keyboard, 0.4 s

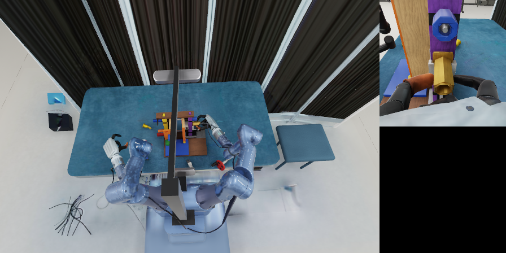R 35 1111 617, -96 28 -3, -4 -3 100, 25, tips 3 102 109, -8 124 134, -13 79 74, -29 85 66, -47 88 59. L -399 1076 491, 50 50 71, -71 -24 66, 51, tips 0 95 122, 14 141 136, 23 76 91, 36 82 75, 55 87 71. Camera 1265, -1 88 48, 100 1 0

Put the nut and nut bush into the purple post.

R> d1 z9 L> z6
